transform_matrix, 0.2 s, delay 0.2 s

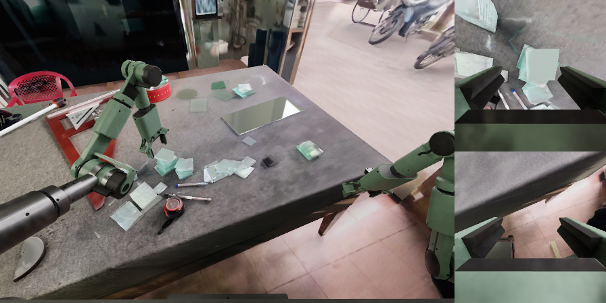R 496 -458 83, 26 0 -97, -2 -100 0, 75. L 694 287 111, 0 0 -100, 93 -37 0, 75. Base. Camera 106 0 679, 71 0 -70, 0 -100 0
right matrix: 0.965 -0.015 0.260 0.496 -0.015 -1.000 -0.002 -0.458 0.260 -0.002 -0.965 0.083; gripper: 0.075
left matrix: 0.373 0.928 0.000 0.694 0.928 -0.373 0.005 0.287 0.005 -0.001 -1.000 0.111; gripper: 0.075
base: 0.000 0.000 0.000

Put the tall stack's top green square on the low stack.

right matrix: 0.965 -0.015 0.261 0.496 -0.015 -1.000 -0.002 -0.458 0.261 -0.002 -0.965 0.083
left matrix: 0.331 0.944 0.004 0.705 0.944 -0.331 0.003 0.278 0.005 0.003 -1.000 0.091
